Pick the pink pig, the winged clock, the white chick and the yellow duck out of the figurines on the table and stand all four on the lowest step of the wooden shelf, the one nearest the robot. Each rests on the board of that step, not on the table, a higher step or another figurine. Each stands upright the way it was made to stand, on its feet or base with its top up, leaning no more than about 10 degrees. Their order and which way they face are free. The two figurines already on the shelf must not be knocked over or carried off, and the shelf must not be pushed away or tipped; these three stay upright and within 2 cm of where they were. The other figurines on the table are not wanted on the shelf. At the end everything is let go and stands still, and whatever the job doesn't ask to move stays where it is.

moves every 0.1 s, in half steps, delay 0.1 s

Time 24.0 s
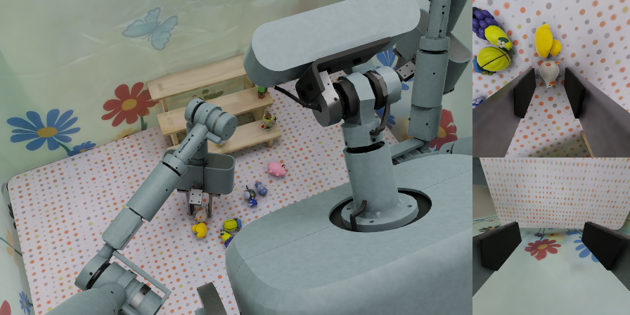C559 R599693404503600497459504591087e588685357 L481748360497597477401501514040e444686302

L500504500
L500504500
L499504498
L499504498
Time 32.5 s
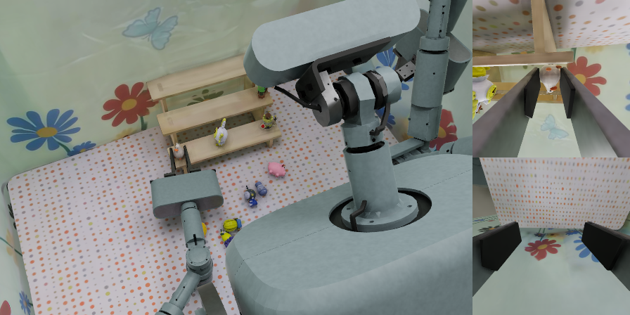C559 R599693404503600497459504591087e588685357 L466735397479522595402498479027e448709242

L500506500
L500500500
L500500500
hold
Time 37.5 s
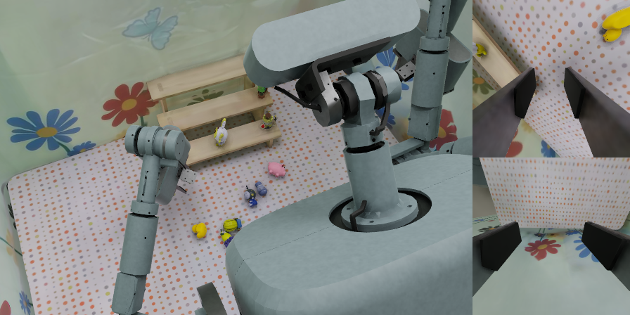C559 R599693404503600497459504591087e588685357 L471737373519596522471527408039e456701277

L511526422472480465500e461512469
L508514425473480468500e461510469
L506506431475484470500e464508472
L503498445477486477500e470504479
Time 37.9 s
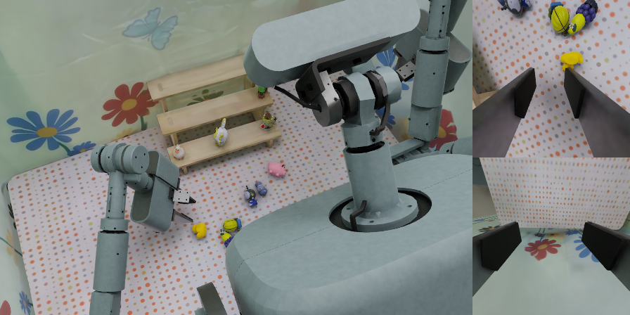C559 R599693404503600497459504591087e588685357 L474741356542591507491512401039e448703271

L500494461482490483500e477502485
L500496477491494489500e486502490
L498500491e495502495
hold
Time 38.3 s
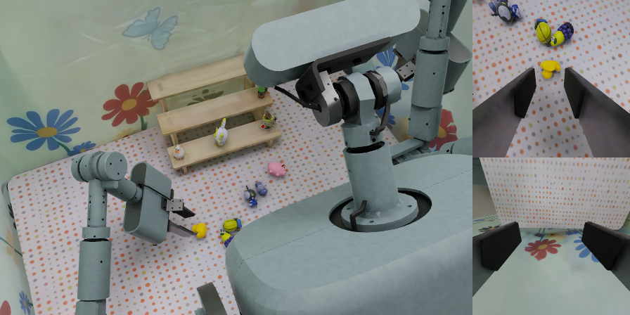C559 R599693404503600497459504591087e588685357 L475741349552586500498501400039e444704267

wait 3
L504508501500500500509
L508514502500498500509
L508514500
L507514498e482502491
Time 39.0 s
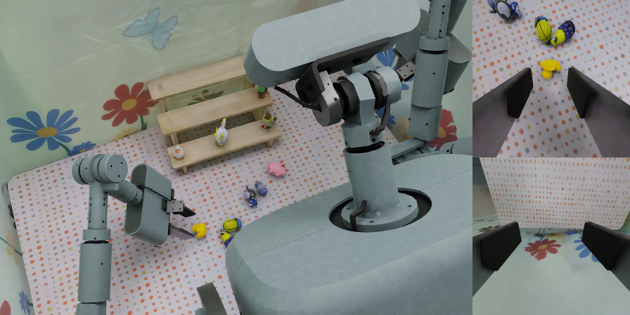C559 R599693404503600497459504591087e588685357 L475742349552586501500501400048e444704266

L506510500e477500494
L502510499
L504510499
L506508500
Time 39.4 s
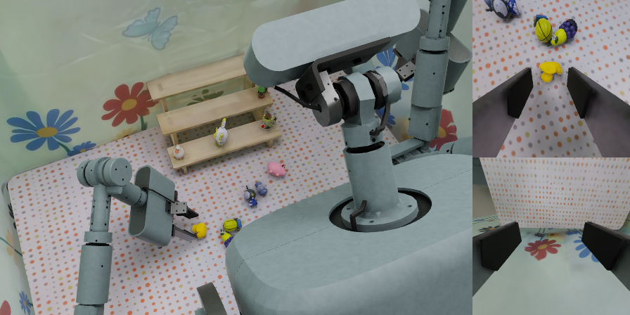C559 R599693404503600497459504591087e588685357 L477744349552585501500501400048e442704265

L506508500
L504508501e485500496
L504506501e482498497
L501506498
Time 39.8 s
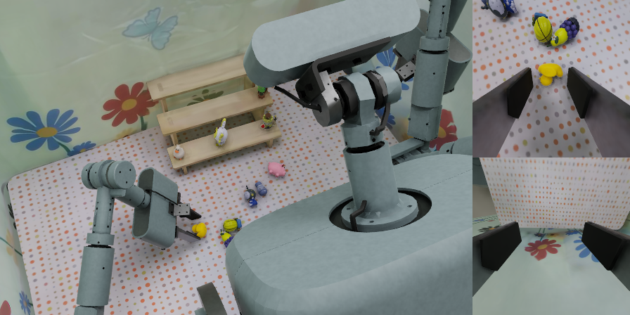C559 R599693404503600497459504591087e588685357 L478746349552585501500501400048e441705265

L502504499
L502504501
L502504501
L502504499
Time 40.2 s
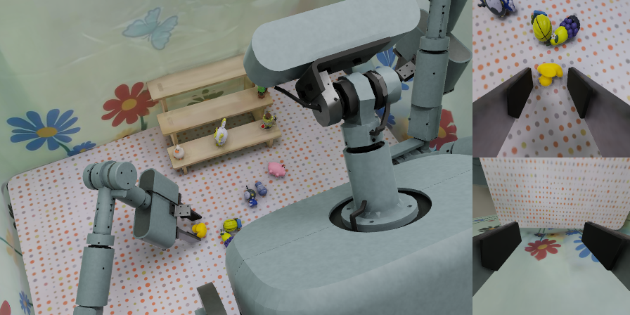C559 R599693404503600497459504591087e588685357 L478747349552585501500501400048e440705264

L502504499
L504504501e488498499
L504504501e486498498
L501506498
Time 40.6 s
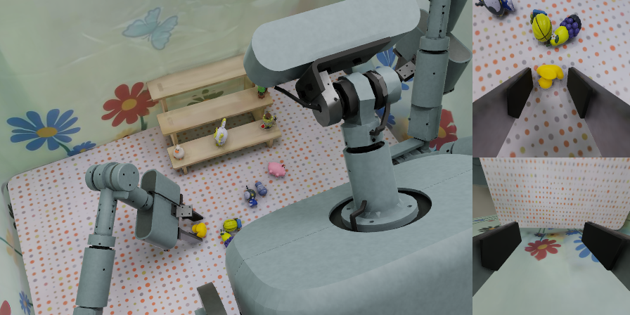C559 R599693404503600497459504591087e588685357 L479748349552585501500501400048e440705264

L500504500
L502504501
L502504501
L502504499
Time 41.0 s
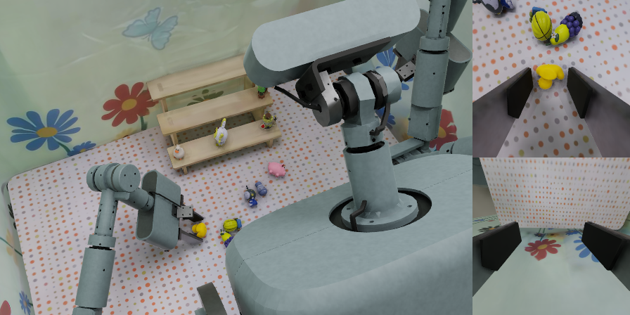C559 R599693404503600497459504591087e588685357 L480749349552585501500501400048e439705264

hold
hold
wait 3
L500500500499498498480
L502500501501500498480
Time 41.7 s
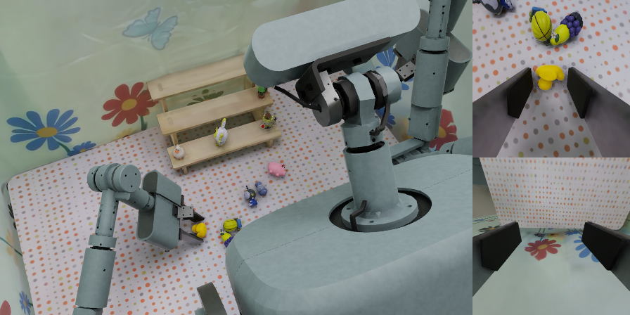C559 R599693404503600497459504591087e588685357 L480749349552585501500501400043e439705264

L500500500500500500491
L500500500500500500491
L499500502500500500492
L500494500
